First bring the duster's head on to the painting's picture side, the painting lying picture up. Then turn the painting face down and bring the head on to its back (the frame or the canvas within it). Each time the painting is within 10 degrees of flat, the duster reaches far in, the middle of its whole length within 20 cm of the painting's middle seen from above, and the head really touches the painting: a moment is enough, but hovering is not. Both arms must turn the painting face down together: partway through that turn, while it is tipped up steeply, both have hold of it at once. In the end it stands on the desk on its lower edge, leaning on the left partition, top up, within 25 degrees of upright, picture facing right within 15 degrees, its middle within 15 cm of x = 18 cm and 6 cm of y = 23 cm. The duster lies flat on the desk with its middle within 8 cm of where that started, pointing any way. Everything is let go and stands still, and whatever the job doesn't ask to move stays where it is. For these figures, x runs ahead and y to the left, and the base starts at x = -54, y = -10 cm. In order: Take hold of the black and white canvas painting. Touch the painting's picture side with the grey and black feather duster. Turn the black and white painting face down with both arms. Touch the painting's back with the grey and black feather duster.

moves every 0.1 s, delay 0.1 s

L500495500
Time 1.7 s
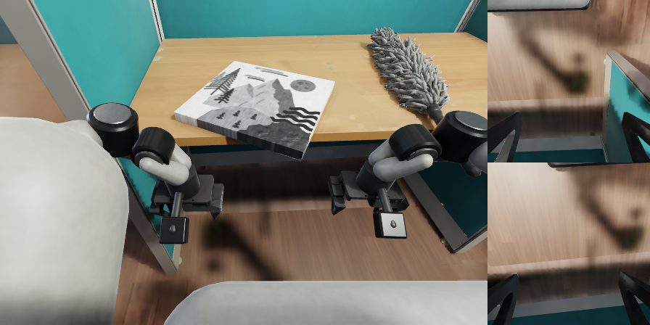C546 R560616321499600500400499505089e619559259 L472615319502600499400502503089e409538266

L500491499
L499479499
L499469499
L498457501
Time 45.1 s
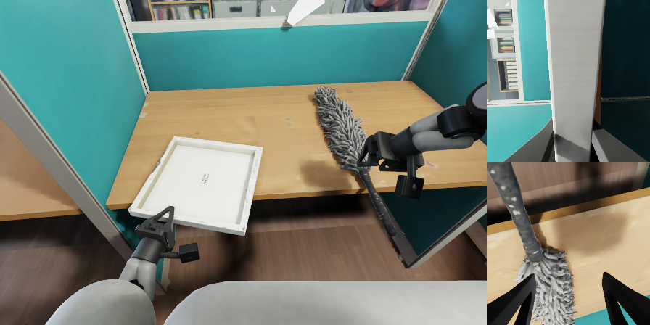C546 R577613356482593532402481502059e614527272 L452635340522507597499600493022e440600216

R519507501496496486500 L501498501e518508498
R513504501498498491500
R507501501499499495500e501504502 L498499501
R505501500e502504501
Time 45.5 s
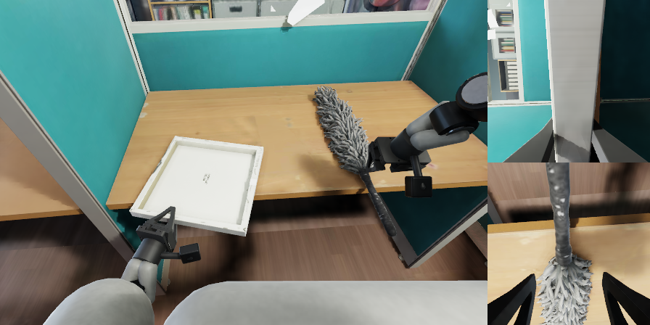C546 R584616357498596527400499497059e613529275 L452635340523506597500600493021e444602215

R503501499
R500503496
R502501498
R502501498
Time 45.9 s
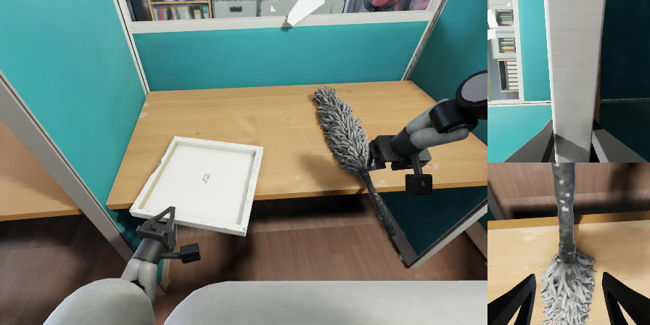C546 R584616357498596527400499497059e613530275 L452635341523507597499600493021e444602215

R502501498
R502501498
R502501498
R502500498
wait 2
R501504500
R501509500
R500519502
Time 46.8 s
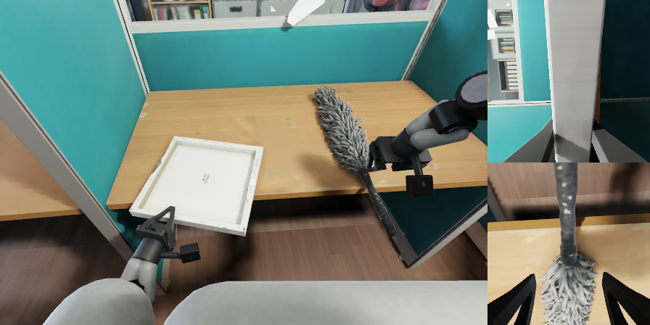C546 R585617356499596526400500497059e613532276 L452635341523507597499600493021e444602216

R499527504
R498532505500499501500
R497532505
R498526504
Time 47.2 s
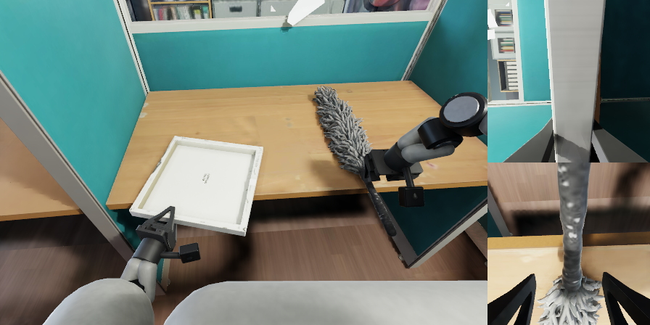C546 R585630357500597525400501495059e612537278 L452635341523507597499600493021e444602216

R497520504
R498512504
R498507504
R499502503501501501460
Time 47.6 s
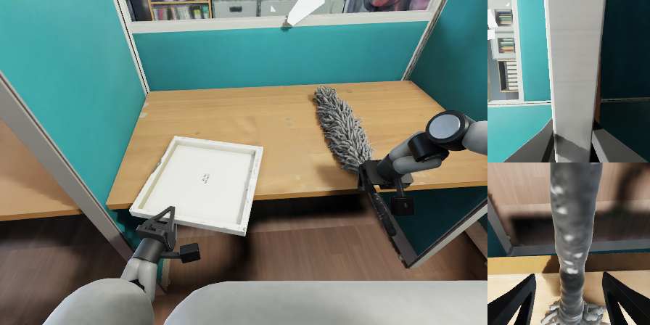C546 R585636357499597525400500495059e611542280 L452635341523507597499600493021e444602216

R500499503501501501460
R500498503501500501460
R500498503501500501475
R500498503501501501492
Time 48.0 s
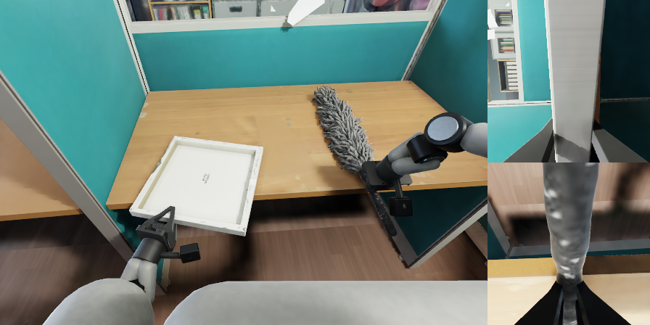C546 R584636357499597525400500495008e611542280 L452635341523507597499600493021e444602216

R501498503501501501493
R501498503501501501493
R500497503
R500497503
R499497503
R499497503
R499497503
R500490502
R499483500
R494474496500499500492
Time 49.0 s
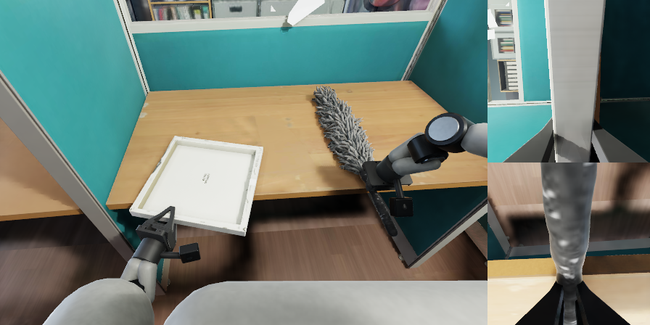C546 R585635357498597525400499496008e612541279 L452635341523507597499600493021e444602216

R486468495501497500492
R470471493501495500492
R460478491501493499492
R446487489500491500492e498504505
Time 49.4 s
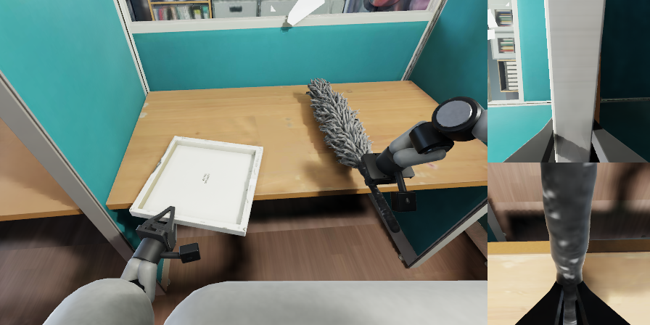C546 R577626354498597525400500491008e612536278 L452635341523507597499600493021e444602216

R436490490500490501492e495511511
R432492489500489502492
R433494486500488501492
R434491488500489501492
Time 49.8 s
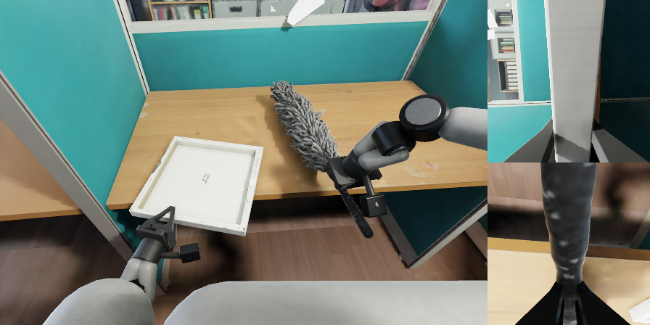C546 R554624348495597524402501478008e610540282 L452635341523507597499600493021e444602216

R432489490501489501492
R432490490501489501492
R431490489501489502492
R431490489500489502492e470522527
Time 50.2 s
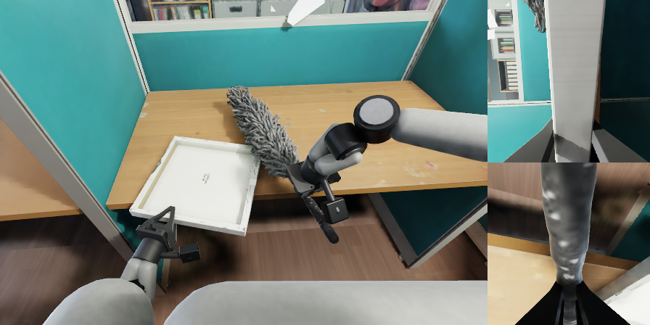C546 R529622343492597523407501464008e602546291 L452635341523507597499600493021e444602216

R433491489500489501492e465522527
R434493488500489501492
R437495486499489500492
R449498489499491500492
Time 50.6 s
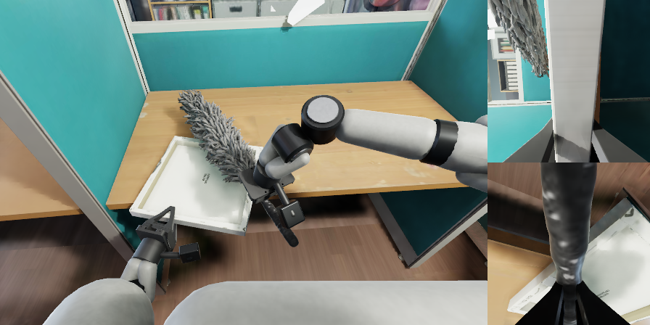C546 R504620338488597521413500451008e589553301 L452635341523507597499600493021e444602216

R460501494500493500492
R477509497499496499492
R490516498498498498492
R497516500498500499492
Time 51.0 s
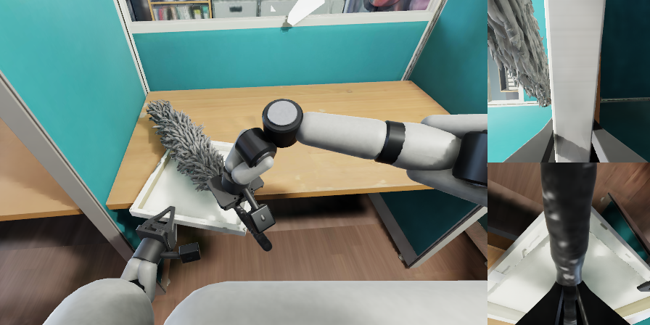C546 R490623336488598518417500444008e577558306 L452635341523507597499600493021e444602216

R498515499498500499492e494513499
R498510499e495510499
R500510497
R501507497
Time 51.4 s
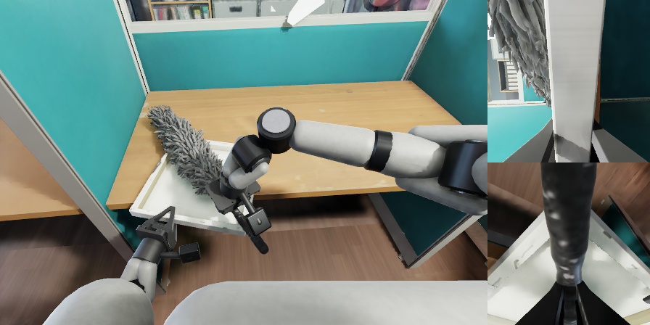C546 R489627336488598517417499444008e576561306 L452635341523507597499600493021e444602216

R502505498
R502504498
R502503498
R502503498
R502503498
R502503498
R502503497
R501502497
R500501498
R500501498
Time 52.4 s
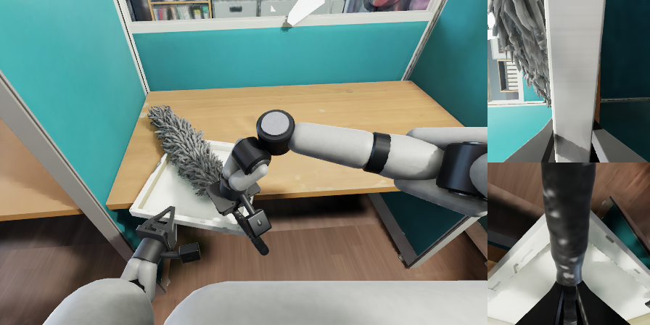C546 R489628336488598517417500444008e576561306 L452635341523507597499600493021e445602215

R501501498
R501501498
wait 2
R500496498
R500491499
R503481500501500501492
R508475502502501502492 Le514505499
R521475508504504502492 Le517506499
R532478514504507501492
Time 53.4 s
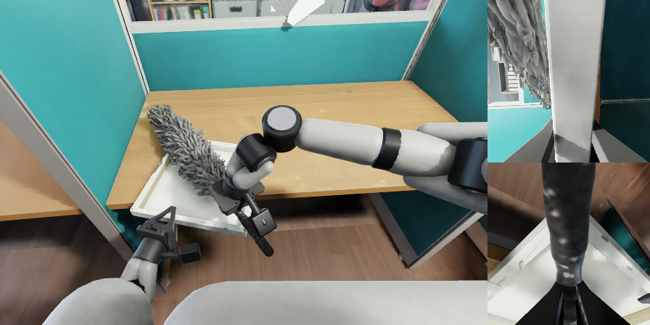C546 R492624335487598516417499444008e579559305 L453635340524507597499600493021e446603215

R549488517503509500492 L497500500
R558495517502511501492
R563498517502512501492 L498499500e512504500
R565501518502512500492e537492471 Le515505500
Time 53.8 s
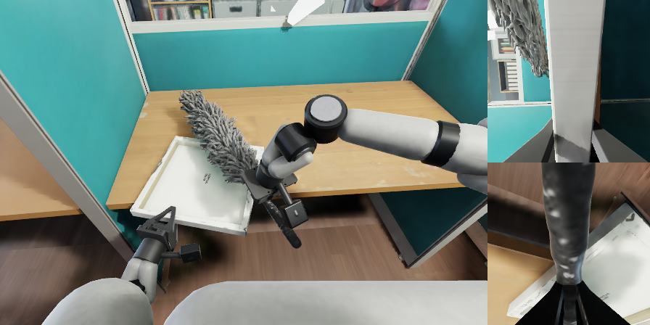C546 R511621339489597520411499454008e593553298 L453635340523507597499600493021e449604215

R563500517502511500492e533492471 L498493502
R562501515502510500492 L498487503
R562501513502510500492 L497477505501499497490
R563499516502511500492 L496472506501499492490e512503499
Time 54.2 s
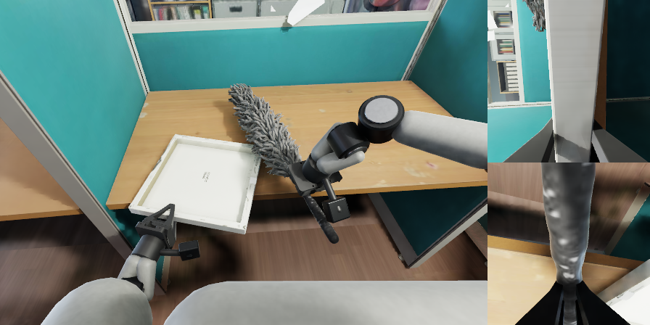C546 R540624346492597522405499470008e607549286 L452631342523507597500600493022e453605215

R563498517502510499492 L492472509500498486490e515505504
R563499517502510499492 L489474511499497481490
R565500517502511499492 L486472516500496478490
R565500517502511499492 L485471517501497477490
